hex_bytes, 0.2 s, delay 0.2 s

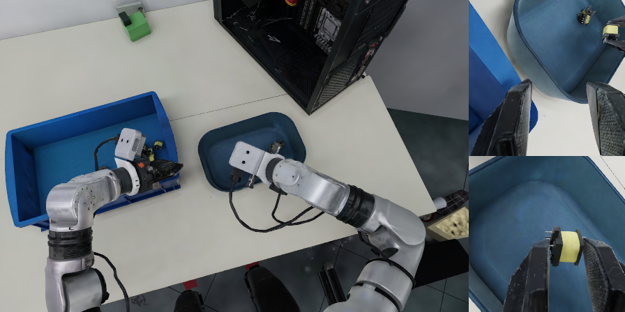R 21 662 258, -55 67 50, 38 -33 86, 16. L -127 630 227, 68 56 46, 73 -58 -37, 33. Camera 761, 0 93 37, 100 0 0

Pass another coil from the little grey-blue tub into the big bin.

8D37FB8268FD93F5C3FFF7F58688DC6EE85178A978
